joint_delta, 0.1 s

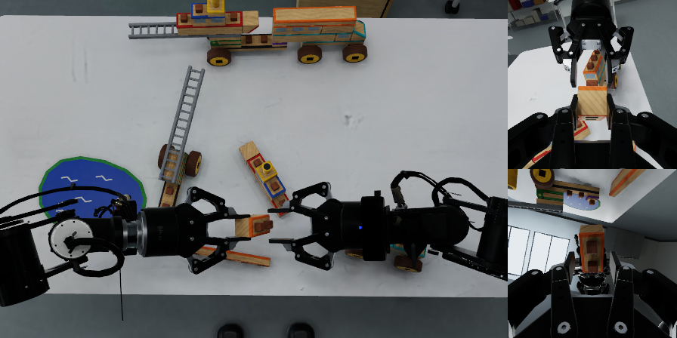R joints 73 -40 -23 94 -125 -31 15, 292 -15 176, 6 93 -35, -97 -3 -22, 46. L joints -76 46 24 -100 -57 -28 15, 289 39 181, 10 -93 -36, -98 -2 -22, 32. Camera 166 21 1005, 26 0 -97, -1 -100 0

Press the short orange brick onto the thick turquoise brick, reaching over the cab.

R461528531467482481502501 L500500500500500500500468
